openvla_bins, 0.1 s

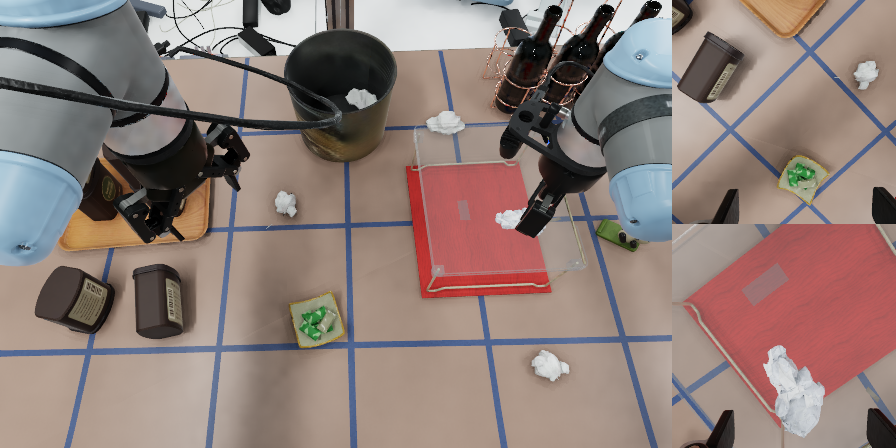R 308 -23 672, 3 42 91, 56 -76 33, 87. L -159 -17 531, 4 42 91, 69 -67 28, 87. Camera 804, -4 -42 -91

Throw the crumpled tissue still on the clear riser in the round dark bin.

128 130 132 128 126 124 254 128 128 128 128 128 128 255
